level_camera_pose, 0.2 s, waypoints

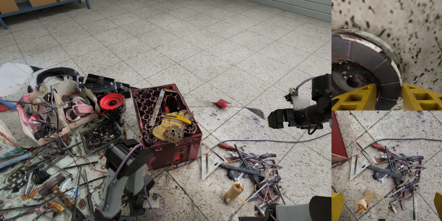R 433 518 406, 0 88 48, 100 0 0, 94. L -152 971 233, -3 100 -1, 15 -1 -99, 26. Camera 1007, -1 74 67, 100 2 0
R608630351500588548600500500094 L462743308497600499515499401026

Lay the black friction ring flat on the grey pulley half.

L463743309499600500517500401000
